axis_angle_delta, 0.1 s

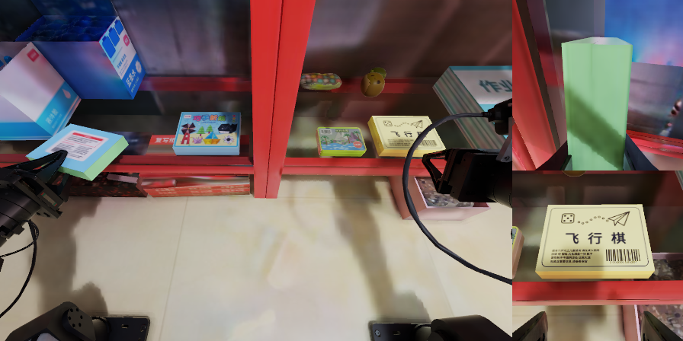R 270 -306 79, 78 0 -63, 0 -100 0, 60. L 281 368 40, 96 -17 -20, 20 0 98, 26. Camera 62 7 375, 52 1 -85, 2 -100 0

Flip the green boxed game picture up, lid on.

right position: 0.0 0.0 0.0; rotation: -0.06 -0.90 0.43 0.1; gripper: 6.0
left position: -0.5 -3.3 5.9; rotation: 0.68 -0.71 0.19 9.6; gripper: 1.2
